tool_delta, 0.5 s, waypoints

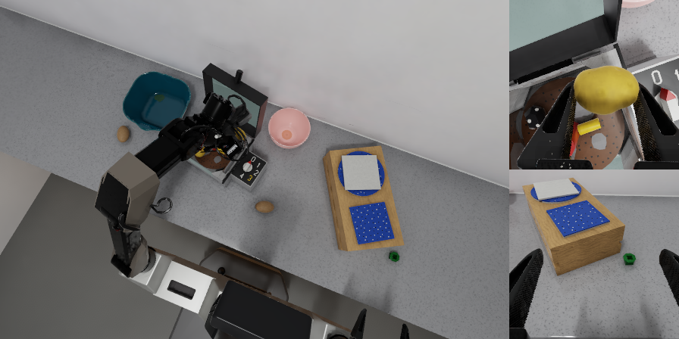R 318 702 -212, 34 11 93, 94 1 -35, 100. L -51 721 284, 43 83 34, 58 4 -82, 46. Camera 907, 0 97 24, 100 0 0

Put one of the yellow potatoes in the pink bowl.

L539552516514515485490
